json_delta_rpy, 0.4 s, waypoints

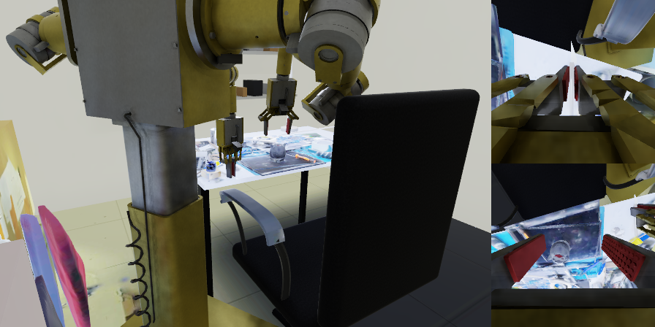R 498 -83 148, 16 14 -98, -69 72 -1, 78. L 356 31 17, -1 -1 -100, -96 29 0, 7. Camera -509 -525 384, 83 47 -31, 50 -87 0

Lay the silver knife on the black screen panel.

{"right": {"position": {"x": 0.9, "y": -0.7, "z": 0.3}, "rotation": {"roll": -0.1, "pitch": 0.0, "yaw": 0.0}, "grip": 0.90}, "left": {"position": {"x": 0.0, "y": 0.0, "z": 6.0}, "rotation": {"roll": 0.1, "pitch": 0.2, "yaw": 0.3}, "grip": 0.02}}
